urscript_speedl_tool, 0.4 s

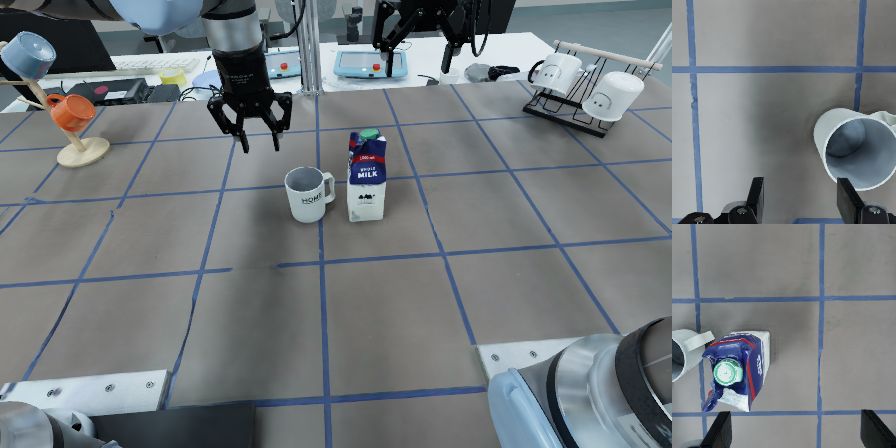R 123 228 519, 0 100 0, 100 0 7, 87. L -150 341 496, 0 100 -1, 100 0 7, 53. Camera 527, -2 75 66, 100 3 0

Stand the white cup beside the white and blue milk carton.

speedl(in_tool([0.000, 0.000, 0.000, 0.00, 0.00, 0.00]), a=5) # right
rq_move(0) # right
speedl(in_tool([0.000, -0.039, -0.018, 0.00, 0.00, 0.00]), a=5) # left
rq_move(103) # left
